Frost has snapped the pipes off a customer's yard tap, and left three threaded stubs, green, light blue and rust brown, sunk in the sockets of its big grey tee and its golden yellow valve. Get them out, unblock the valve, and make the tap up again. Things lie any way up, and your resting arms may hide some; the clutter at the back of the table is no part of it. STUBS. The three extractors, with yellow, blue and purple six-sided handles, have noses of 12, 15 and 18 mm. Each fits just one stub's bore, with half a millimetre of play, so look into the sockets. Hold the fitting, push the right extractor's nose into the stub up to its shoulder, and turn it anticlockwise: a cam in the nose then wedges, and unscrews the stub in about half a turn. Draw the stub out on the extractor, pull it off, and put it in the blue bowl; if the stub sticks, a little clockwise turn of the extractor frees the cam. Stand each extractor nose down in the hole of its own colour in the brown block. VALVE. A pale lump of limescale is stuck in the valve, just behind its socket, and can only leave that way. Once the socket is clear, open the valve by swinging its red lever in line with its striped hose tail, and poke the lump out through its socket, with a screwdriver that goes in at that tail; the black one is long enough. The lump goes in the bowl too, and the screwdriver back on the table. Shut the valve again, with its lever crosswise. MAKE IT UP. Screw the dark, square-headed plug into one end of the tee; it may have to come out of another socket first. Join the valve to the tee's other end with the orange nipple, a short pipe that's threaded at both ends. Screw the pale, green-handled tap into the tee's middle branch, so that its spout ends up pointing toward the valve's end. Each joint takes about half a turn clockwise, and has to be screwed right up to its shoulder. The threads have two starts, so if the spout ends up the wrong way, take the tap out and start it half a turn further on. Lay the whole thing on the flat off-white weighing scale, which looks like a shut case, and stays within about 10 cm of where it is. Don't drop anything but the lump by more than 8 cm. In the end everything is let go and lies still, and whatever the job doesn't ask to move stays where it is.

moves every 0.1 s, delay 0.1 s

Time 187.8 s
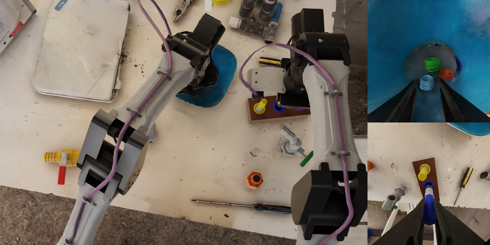C576 R556720320500600499508501600016 L506741337508599514597489522040

R500508500 L501489501
R500510500500501500490 L501481501
R500511499 L500467501500500499500
R500512500 L497458499499499500500
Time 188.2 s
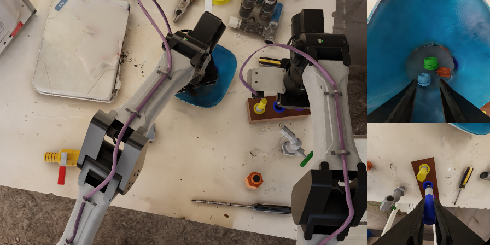C576 R557721320500600499508501600016 L507738337509599514597488522040

R500509500 L495462496
R500511500 L482467492497493500500
R500514499 L468474488495488500500
R500513499 L466475489495487500500
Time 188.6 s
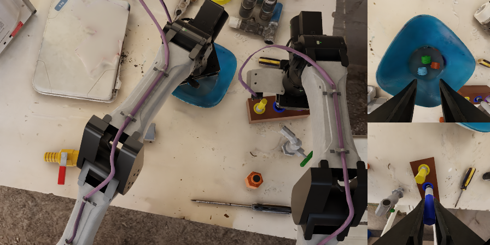C576 R557724320500600499508501600016 L506729338509599514596488524040

R500511500 L462470491497484499500
R500511501 L462469490499482498500
R500512499 L464473487499482498500
R500509500 L461475485499480498500
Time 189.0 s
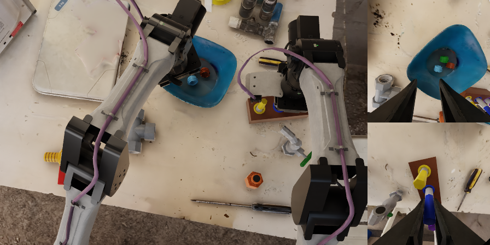C576 R557728320500600498508502600016 L494724336506599510592491538040

R500506501 L461476485499479498500
R500503501 L468479487499482498500
R500503500 L467479485500481497500
R500503500 L466481481499480497500
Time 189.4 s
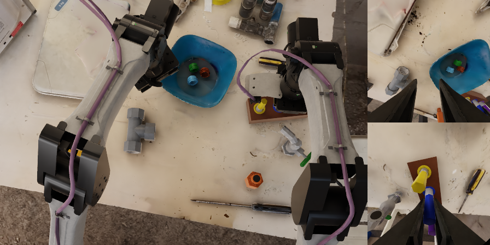C576 R557729320500600498508502600016 L482720332504600509583492555040

R500502500 L467482479499481498500
R500502500 L466483480500480498500
L465486477500479498500
L469490477499480498500
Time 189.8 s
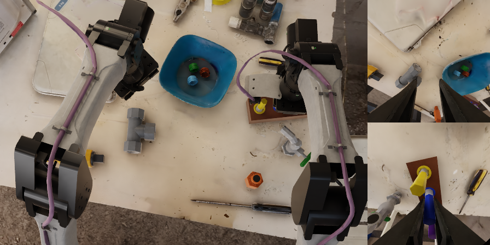C576 R557730320500600498508502600016 L472717326503600506572493569040

R500497500 L469494476500479498500
R500497500 L470498475500479498500
R500497500 L473501473500481498500
R500498500 L473502473501480498500
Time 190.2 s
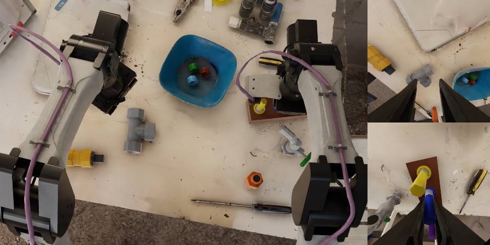C576 R557730320500600499509501600016 L461718318502600503557496582040

L474503473501479498500
L475504473501480498500
L476505472501480499500
L477508469501479499500
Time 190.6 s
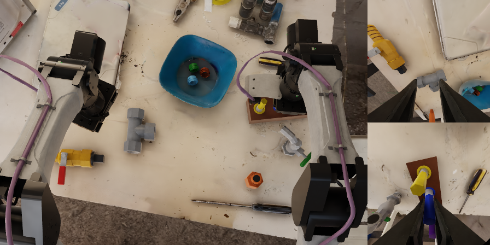C576 R557730320500600499509501600016 L452721309502600501540498592040

L481507471501482499500
L483506473501483499500
L487505477502485499500
L489506478501486499500
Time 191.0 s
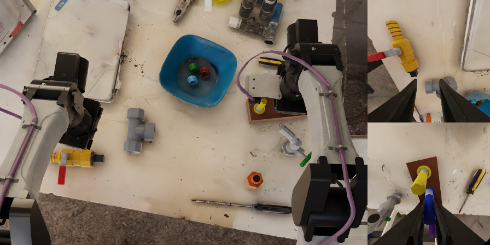C576 R557730320500600499509501600016 L446725300502600500524500597040

L491505480501487499500
L492503484501489499500
L494501487501491499500
L495501489501493499500
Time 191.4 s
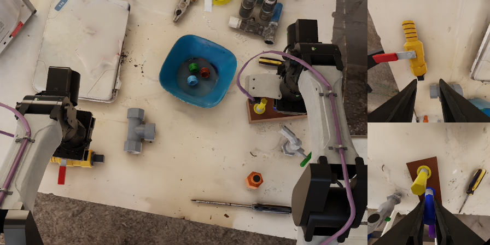C576 R557730320500600499509501600016 L443727295502600499514501599040

L496501489501494499500
L496502487501494499500
L496501487500494499500
L496501487500494499500
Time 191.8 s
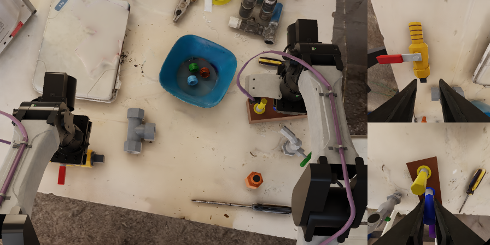C576 R557730320500600499509501600016 L441729293502600499509500600040

L497500490501495499500
L498500491501496499500
L499498493501497499500
L500498494501497499500
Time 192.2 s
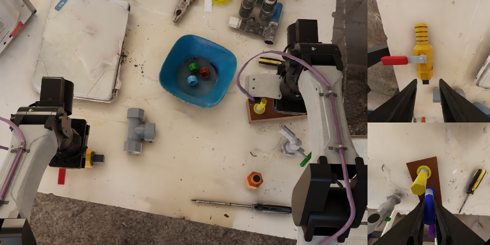C576 R557730320500600499509501600016 L441729291502600499507500600040

L500498494
L499498494
L499498495
L500499496
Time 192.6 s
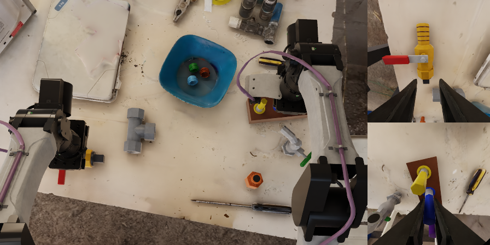C576 R557730320500600499509501600016 L440729290503600501505499600040

L500500497
L500500498
L500500499
hold
L503507497499500501519
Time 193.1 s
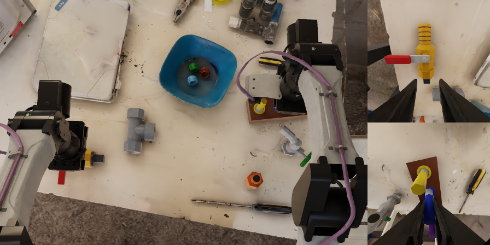C576 R557730320500600499509501600016 L440729290503600501504499600040

L506514496499500501519
L506521496500500501510
L505523501
L504520505
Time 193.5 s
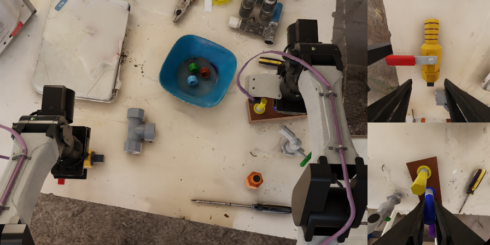C576 R557730320500600499509501600016 L441732287503600499503501600058

L503519507
L502517507
L501516506
L501515505
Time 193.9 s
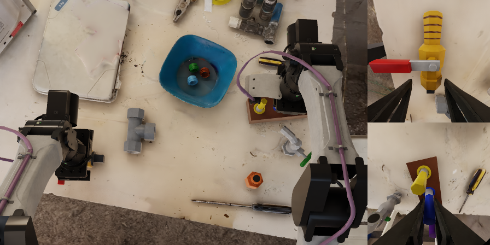C576 R557730320500600499509501600016 L442737287503600500502500600058

L501513504
L501513503
L501513503
L502512503
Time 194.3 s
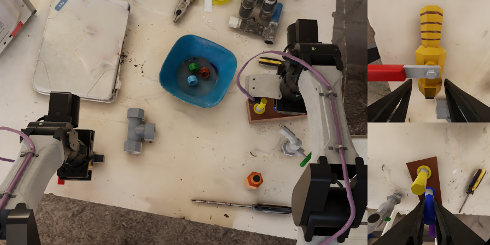C576 R557730320500600499509501600016 L442739288503600501502499600058

L502509503
L501507502
L501506502
L501506501
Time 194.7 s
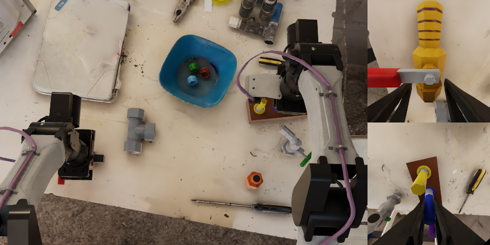C576 R557730320500600499509501600016 L442741288503600501502499600058

L501505501
L501505500
L500503500
hold
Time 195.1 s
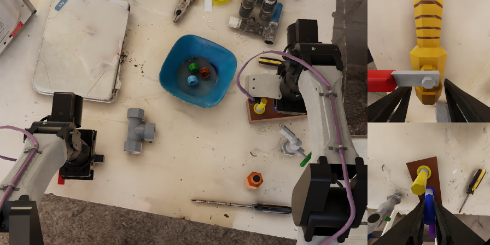C576 R557730320500600499509501600016 L442742288503600501503499600058

hold
hold
hold
hold
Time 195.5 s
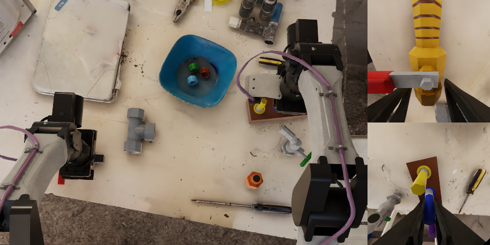C576 R557730320500600499509501600016 L442742289503600501503499600058

hold
L500500500499500500460
L500500500499500500460
L500499500500500500460
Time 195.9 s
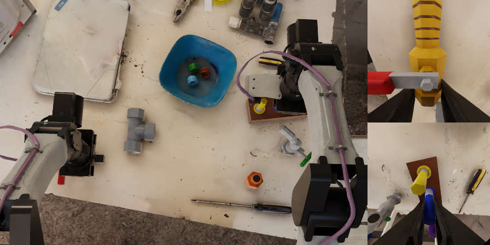C576 R557730320500600499509501600016 L442742289502600501503499600040

L500499500500500500461
L500499500500500500461
L500499500500500500461
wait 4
R500500500500500500516 L500489500
R500500500500500500516 L500479500
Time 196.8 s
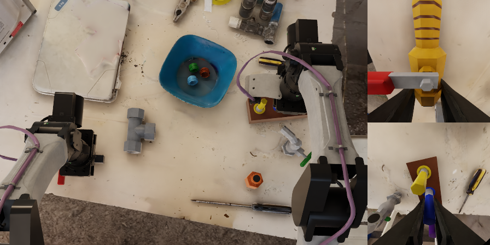C576 R557730320500600499509501600016 L442742289502600501503499600040

R500500500500500500514 L502467502501500499490
L504456509505501499490
R500492500 L511458517513502497490
R500484501 L518465520518504495490
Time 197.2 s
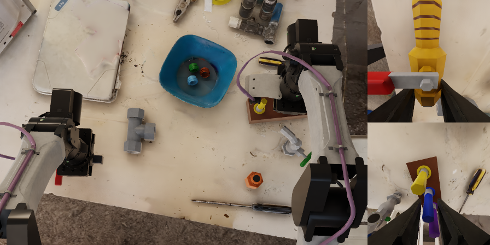C576 R557730320500600499509501600030 L443734289502600501504499600040

R499473501500501500500 L525474522521505492490
R498466499500503500500 L530478525524506489490
R493473498501509502500 L533479527527506487490
R488482498501514503500 L535476530529507486490
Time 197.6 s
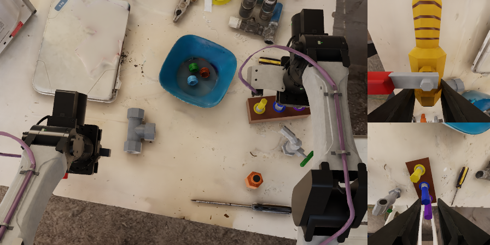C576 R557721323500600504510496599030 L449729291508599514510485598040

R483489501503520506500 L537472533531508485490
R479490506506524508500 L539468535533508485490
R473489509508525509500 L540469534533509484490
R471491511509526510500 L541470532534510483490
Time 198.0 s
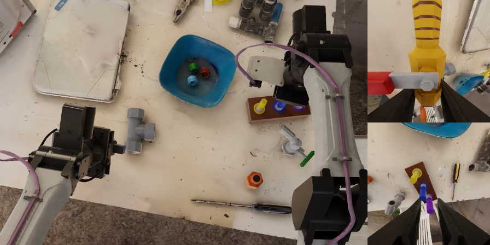C576 R553716323498600509531492595030 L459726294521591535515462591040

R471495512509527512500 L540470530534511482490
R472498513509527513500 L541467529535511482490
R473500513508527514500 L542460526536512481490
R472500514509527515500 L543454525538513480490
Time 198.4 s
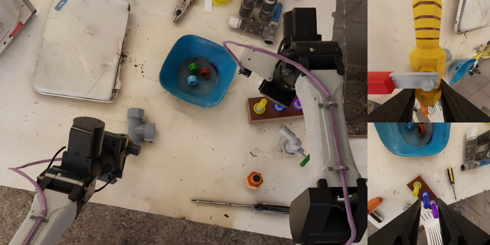C576 R547714325493598517551489585030 L467727294533582546517447583040

R470500513509527516500 L541450521538513479490
R470499512509526517500 L539447518537513480490
R470497513509526518500 L532447517533511482490
R470496513509525519500 L527447518530509485490
